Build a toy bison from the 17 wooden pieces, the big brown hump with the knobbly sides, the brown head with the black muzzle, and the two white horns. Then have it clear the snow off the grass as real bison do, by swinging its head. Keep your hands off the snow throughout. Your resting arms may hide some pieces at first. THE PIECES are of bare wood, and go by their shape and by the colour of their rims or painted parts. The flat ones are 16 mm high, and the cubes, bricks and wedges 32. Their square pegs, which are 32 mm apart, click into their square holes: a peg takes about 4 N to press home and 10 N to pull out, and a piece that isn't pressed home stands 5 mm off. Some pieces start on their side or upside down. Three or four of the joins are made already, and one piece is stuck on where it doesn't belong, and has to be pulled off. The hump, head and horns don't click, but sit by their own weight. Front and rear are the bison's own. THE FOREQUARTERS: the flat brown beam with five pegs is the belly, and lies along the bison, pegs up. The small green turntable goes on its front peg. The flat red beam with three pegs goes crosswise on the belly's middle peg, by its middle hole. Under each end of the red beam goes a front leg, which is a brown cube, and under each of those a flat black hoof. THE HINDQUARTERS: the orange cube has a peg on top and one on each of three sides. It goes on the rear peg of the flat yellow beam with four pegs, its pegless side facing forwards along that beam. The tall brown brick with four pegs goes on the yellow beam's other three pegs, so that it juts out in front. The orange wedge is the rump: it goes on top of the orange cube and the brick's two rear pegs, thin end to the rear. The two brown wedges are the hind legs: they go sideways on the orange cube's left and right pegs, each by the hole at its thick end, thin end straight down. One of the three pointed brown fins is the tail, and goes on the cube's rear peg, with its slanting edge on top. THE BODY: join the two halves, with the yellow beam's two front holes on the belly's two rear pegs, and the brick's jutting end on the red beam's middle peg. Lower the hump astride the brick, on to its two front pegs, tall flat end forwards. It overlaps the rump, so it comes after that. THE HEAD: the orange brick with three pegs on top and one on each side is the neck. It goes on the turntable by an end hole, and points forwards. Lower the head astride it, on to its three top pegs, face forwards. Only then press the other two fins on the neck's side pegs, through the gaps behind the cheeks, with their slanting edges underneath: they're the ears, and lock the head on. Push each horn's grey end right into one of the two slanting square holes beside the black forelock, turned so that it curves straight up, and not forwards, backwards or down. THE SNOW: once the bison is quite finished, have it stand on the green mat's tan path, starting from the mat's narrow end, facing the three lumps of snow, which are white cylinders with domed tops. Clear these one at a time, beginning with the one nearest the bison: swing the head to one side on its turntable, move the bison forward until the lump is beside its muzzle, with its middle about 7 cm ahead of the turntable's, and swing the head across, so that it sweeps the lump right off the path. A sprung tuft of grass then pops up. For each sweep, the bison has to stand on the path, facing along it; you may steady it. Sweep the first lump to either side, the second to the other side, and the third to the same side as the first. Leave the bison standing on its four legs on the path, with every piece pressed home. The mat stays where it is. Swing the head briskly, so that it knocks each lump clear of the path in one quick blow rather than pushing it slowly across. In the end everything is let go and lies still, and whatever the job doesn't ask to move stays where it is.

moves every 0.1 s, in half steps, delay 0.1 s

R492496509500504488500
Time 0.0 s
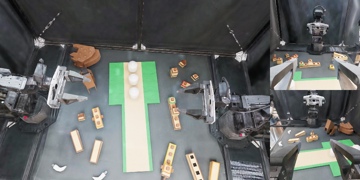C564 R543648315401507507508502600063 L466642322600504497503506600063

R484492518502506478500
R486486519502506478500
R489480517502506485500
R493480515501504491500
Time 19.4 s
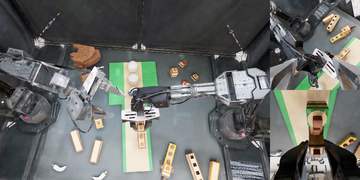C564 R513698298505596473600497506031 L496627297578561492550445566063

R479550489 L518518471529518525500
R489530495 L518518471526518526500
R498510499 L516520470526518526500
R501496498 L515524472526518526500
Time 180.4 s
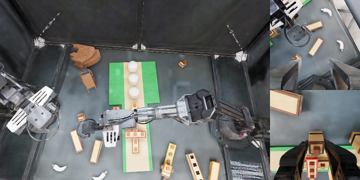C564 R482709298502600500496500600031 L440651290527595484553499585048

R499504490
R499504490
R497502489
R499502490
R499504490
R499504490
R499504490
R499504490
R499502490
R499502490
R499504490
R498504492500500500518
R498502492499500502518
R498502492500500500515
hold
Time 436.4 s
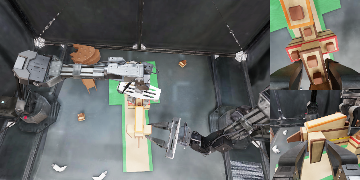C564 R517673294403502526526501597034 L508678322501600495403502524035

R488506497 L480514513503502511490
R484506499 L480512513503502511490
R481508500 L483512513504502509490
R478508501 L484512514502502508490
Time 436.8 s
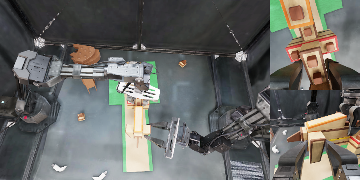C564 R516673294403502526526500597034 L507678322499600496403500524034

R478508501 L486510510502502508490
R477506500 L489510510501500506490
R479506499 L493510512
R484504499 L495508508
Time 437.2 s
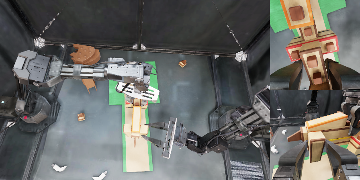C564 R514675294403502526526499597033 L505679322497600497403498526034

R487498501 L496506510
R488500500 L498504511
R490500501 L496506510
R488498500 L497504508
R488498500 L498504511
R490498501 L497504508
R490498501 L496506510
R490500501 L498504511
R490498501 L499504509
R490498501 L498504511
R490498501 L496506510
R488498500 L498504511
R488498500 L497504508
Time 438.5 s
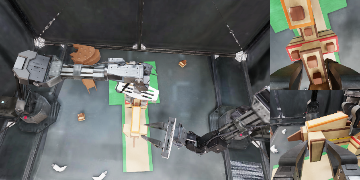C564 R514675294403503526525499597033 L505679322496600497403497526034

R493498500 L498506511
R492498502 L498504511
R493498500 L499504509
R493498500 L499504509
R493498500 L499506509
R493498500 L498506511
R493498500 L499504509
R493498500 L498504511
R497498501 L498506511
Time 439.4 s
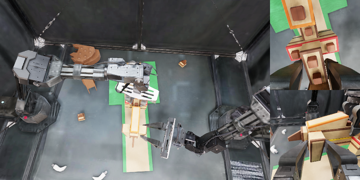C564 R513675294403503526526499597033 L505679322496600497404497526034

R497496501 L499506509
L501506510
L499506509
R496502500506502499490 L499506509
R493508500513502499490 L498506511
R494510499514500497490 L501506510
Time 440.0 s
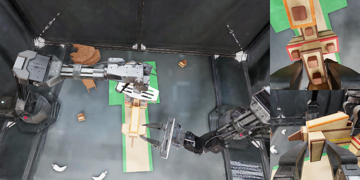C564 R512675294403502526526499597033 L505679322496600497404497526033

R495510497515500495490 L501506510
R493512496518500494490 L501506510
R495512497515500495490 L501506510
R498508496508498498490 L501506510
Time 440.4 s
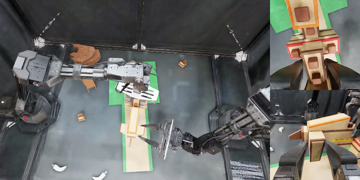C564 R511677294404502527526490596032 L505679322496600497404497526032

R500504496 L500506507
R502502497 L500504507
R502502497 L500504507
R502502497 L500504507
L500504507
R500502496 L500504507
L500504507
L500504507
L500504507
L500502507
L502502508
R502500497 L500502507
R502500497 L500502507
L500502507
L500502507
L500502507
L500502507
L500502507
L500500507
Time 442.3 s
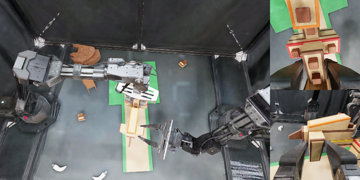C564 R511678294404502526526488596032 L505679322496600497404497526032

L500500507
L500500507
L500502507
L500500507
L500502507
L500500507
L500500507
L501500506
L500500507
L501500506
R498504499506500499490 L500500507
R497508498508500498490 L501500506
R497506498508500498490 L500500504
R497504498 L500500504
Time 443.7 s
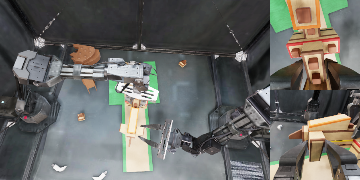C564 R511678294404502526526484595032 L505679322496600497403497525032

R497502498 L500502504
R496500495 L500500504
R497500498 L500500504
R498502496 L500500504
R496500495 L500500504
R497502498 L500500504
R497502498 L500500504
R497502498 L500500504
R497502498 L500504504
R498502496 L500500504
R497502498 L500500504
R492498509500502500490 L506500499498496499490
R489498521500506500490 L510498495496492495490
R484496530499508502490 L516498489494490494490
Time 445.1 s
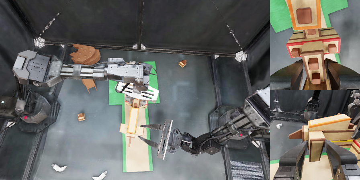C564 R511678294404503526525482595032 L505679323496600496403497524032

R482494536498508503490 L521498482494488491490
R482492533498508503490 L519498477494492491490
R486492527495508504490 L517498473495498492490
R487492525495508504490 L514498471494500494490
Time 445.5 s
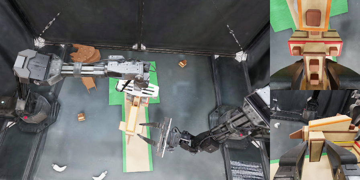C564 R510679296404503527526480595032 L506679324498600495402499518031

R487492525495508504490 L514498471494500494490
R487494525495508504490 L515498469494500494490
R489494517496506502490 L509500475498504496490
R491494511496506502490 L505500477499506497490
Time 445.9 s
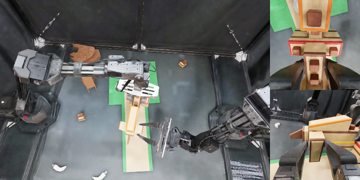C564 R510678295404503526525480595032 L506679324498600495402499518031

R493496507496504502490 L503500480500508500490
R494496501494502501490 L499502483502512501490
R494496501 L498502485502510501490
R496496495 L496502488503512502490
R497498489496500502490 L494502491504514505490
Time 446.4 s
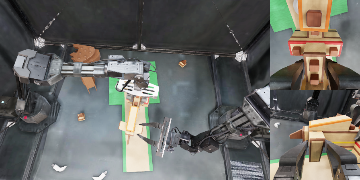C564 R510679296404503527525480595032 L506679324498600495402499519031

R496498488494498501490 L493502489504514505490
R496498488494498501490 L495502485502512504490
R497498489 L495504485502512504490
R497498489494498501490 L497504486503512502490
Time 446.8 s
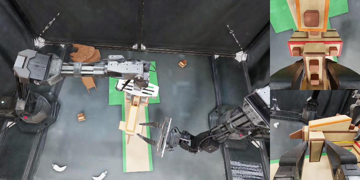C564 R510678296404503527526480594032 L505679325497600496402498520031

R497498489 L497504486502512501490
R497498489494498501490 L497504486501512503490
R496498491494498501490 L497504486501510503490
R496498491494498501490 L497504486501510503490
R497498489 L497504486501510503490
R497498489 L497504486501510503490
R497498489 L496504488502510504490
R496498491 L496504488501510503490
R497498489 L497504486501510503490
R497498489 L497504489501510503490
R495496504496502502490 L504502482498504499490
R491496518496506502490 L512502472496500495490
R490494531499508502490 L518500467493494493490
R488494542499510502490 L524498461492492490490
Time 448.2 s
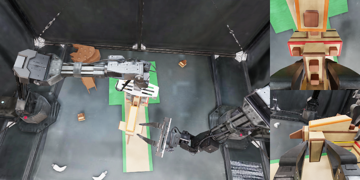C564 R509678296404503526525479595032 L505679324497600496402498520031

R489492545498512503490 L523500463492492490490
R488492542498512503490 L521500463494496491490
R491492541498512503490 L519500462493498493490
R490494539498512503490 L517498461494500494490
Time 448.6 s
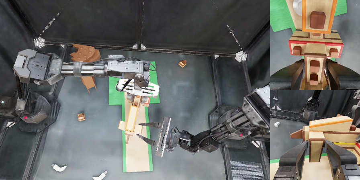C564 R509679296403503526525478594032 L506679325498600494401499517031

R490492539496512502490 L517500458494500494490
R494496529496510502490 L511500467498504496490
R495494523496508502490 L505502470498508499490
R497496517496506502490 L503502473500510500490
R496496514496506502490 L498502477502512501490
R498498511497504501490 L497504479502514501490
R499498506 L493504481502516504490
R500500500497502501490 L489504484504518505490
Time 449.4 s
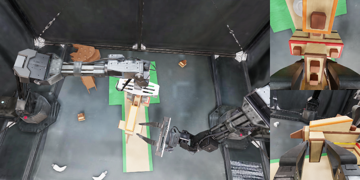C564 R509679296404503526525478594032 L506679325499600495402499518031

R501500498 L489506484503516507490
L490504482504514505490
L493504481502512504490
L496504481502510504490
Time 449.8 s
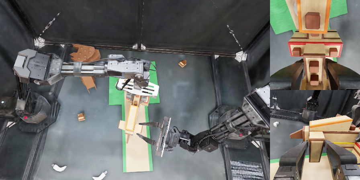C564 R509679296404503526525478594032 L506679326497600496402498521031

L494506480502510504490
L494504480501510503490
L496504481501510503490
L496506481501510503490
L494504480501510503490
L496504481501510503490
L493504481501510503490
L494504480501510503490
L496506481501510503490
L496506481501510503490
R503500492500498500490 L493506481501512506490
R506502490501496498490 L491508485503512507490
R507502485 L490506486503512507490
R507502481 L488508485503514507490
R506500483 L490508486503514507490
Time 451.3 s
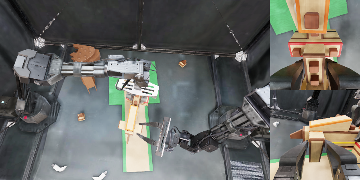C564 R509679296404503527525478594032 L505679325497600497402498521031

R505502484 L489506488503512507490
R506502487 L490506489501512506490
R506502487 L490506489501512506490
R506502487 L490506489501512506490
R506502487 L490506489501512506490
R506502487 L490506489501510506490
R506502487 L490506489501510506490
R505504489 L489506491501510506490
R506502487 L489506491501510506490
R506504487 L490506489501510506490
R506504487 L490506489501510506490
R506504487 L490506489501510506490
R505504489 L490506489501510506490
R505504489 L490506489501510506490
R506502487501494498517 L490506489501510506490
R506504487501494498517 L490506489501510506490
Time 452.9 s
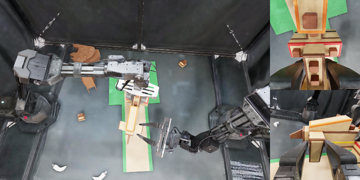C564 R509679296404503526525478594033 L505679325497600497403498522031

R503500488500496500514 L490506489501510506490
L497506486501506503490
L499506487
R500500504 L500506486
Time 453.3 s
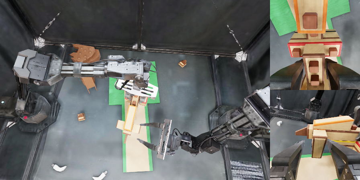C564 R510679293403503524522476594049 L504679326495600498403495525031

R500500504 L500506486
R522500499 L500506486
R542500493 L501504487
R556500490 L501504487
R560500507497506498500 L503504480
R560502517492510497500 L507506450492510502490
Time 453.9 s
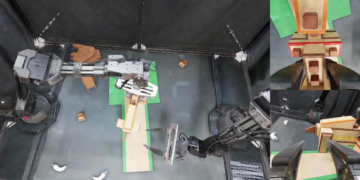C564 R517679287402503519518476595049 L504679327494600500403494525031

R563506516489512495500 L513508423487514501490
R556522509480512490500 L517506402485516502490
R547540504472512485500 L519502387483518501490
R532556501468514483500 L519500382483518501490
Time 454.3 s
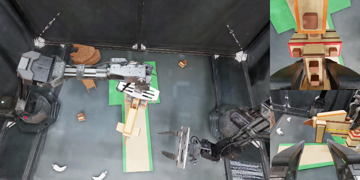C564 R528680284402508520518481597049 L505680321492600495404493528031

R524566499469514481500 L518502384485516502490
R518572497469514481500 L517504390485514502490
R513570494469514481500 L517508390483514501490
R503548502480512487500 L509506414486512500490
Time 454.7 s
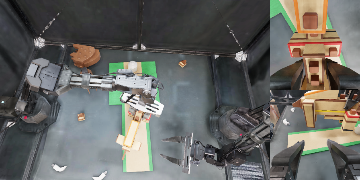C564 R533690280404521520519496598049 L508681308489599489407494536031

R497524512490510494500 L506516426486512500490
R494512520495510497500 L505524435486512500490
R492508524495512497500 L507528436486514500490
R493508522497510498500 L504518441488512500490
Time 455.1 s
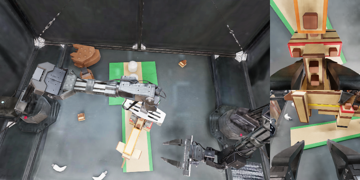C564 R535694278405526519520500598049 L509685302487598484409494540031

R492506521496510500500 L501516449491510499490
R492504521496510500500 L501514453494508499490
R493506522496510500500 L498518458494506499490
R492504521496510500500 L495522459494506501490
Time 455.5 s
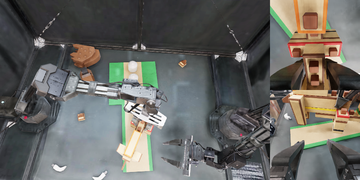C564 R535694278405526519520501598049 L510688300487598483409496542031

R492504521497510501500 L495522459494506501490
R492506524498510499500 L495520459494506501490
R493504522498510499500 L494520461494506501490
R492504521496510500500 L492516460494506501490
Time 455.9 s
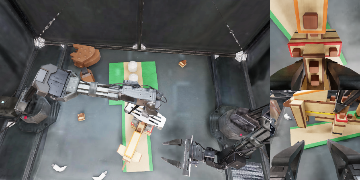C564 R535694278405526519520501598049 L510691300487598483409495542031

R492506524497510498500 L494510461494506501490
R491504522498510499500 L494504461494506501490
R491504522497510501500 L494504461494506501490
R492502524496510500500 L495502459494506499490
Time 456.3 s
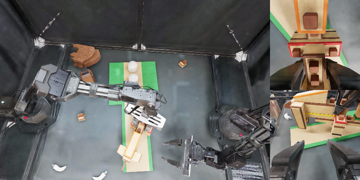C564 R535694278405526519520501598049 L510692300487598483409495542031

R492504521498510499500 L495502459494506499490
R493504522498510499500 L496500462496506500490
R491504522496510500500 L494498461494504501490
R492504521496510500500 L494498461494504501490
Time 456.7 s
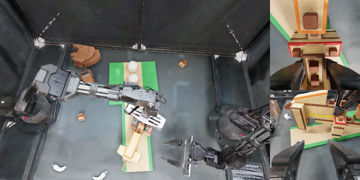C564 R535694278405526519520501598049 L510693300487598483410495542031

R492502521497510501500 L497496460494506499490
R492504521498510499500 L497498460494506499490
R491504522498510499500 L497498460494504499490
R492504524498510499500 L497498460496504500490
R493504522496510500500 L494498461494506501490
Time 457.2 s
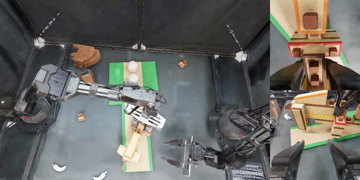C564 R535694278405526519520501598049 L510693299487598482410495542031

R492504524498510499500 L494498461496506500490
R492504521497510501500 L497496460494504499490
R492504524498510499500 L497496460494504499490
R493504522498510499500 L497496460496504500490
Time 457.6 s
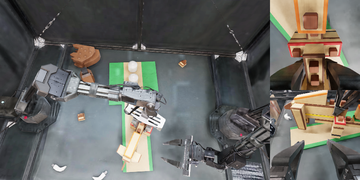C564 R535694278405526519520501598049 L510693300486598482410495542031

R493504522497510498500 L496496462496506500490
R492506521497510498500 L497498467496506500490
R492504521497508501500 L498498473494504499490
R491502522497510501500 L499498478494504499490
